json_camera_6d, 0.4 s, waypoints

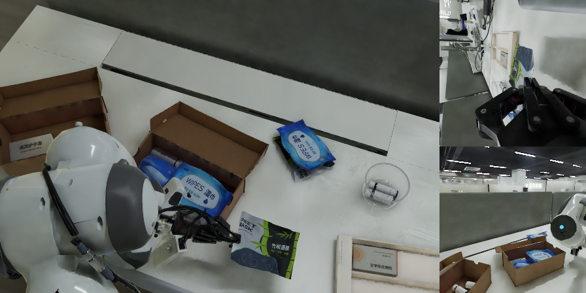R 35 216 1169, 87 34 35, -47 42 78, 3. Camera 1253, 0 -50 -86
{"arm": {"position": [0.035, 0.216, 1.169], "rotation": [-0.117, 0.844, -0.523, -0.472, 0.416, 0.777], "gripper": 0.003}}

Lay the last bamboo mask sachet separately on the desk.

{"arm": {"position": [0.053, 0.262, 1.185], "rotation": [-0.137, 0.855, -0.499, -0.496, 0.377, 0.782], "gripper": 0.000}}
